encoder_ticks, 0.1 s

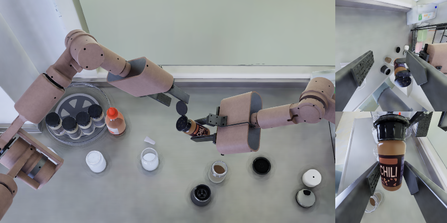R joints -24 60 14 -90 92 51 -32, 434 -69 186, 10 70 -71, 99 -14 0, 40. L joints -143 -98 131 -64 -64 82 -34, 515 -7 214, -10 -69 -72, -18 -70 69, 61. Camera 65 11 1230, 38 0 -93, 1 -100 0
1776,2730,2211,1020,3089,2634,1684,40,424,931,3543,1316,1317,2980,1659,61

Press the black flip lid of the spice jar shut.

1778,2730,2212,1023,3089,2635,1686,0,434,964,3545,1245,1304,3002,1622,60
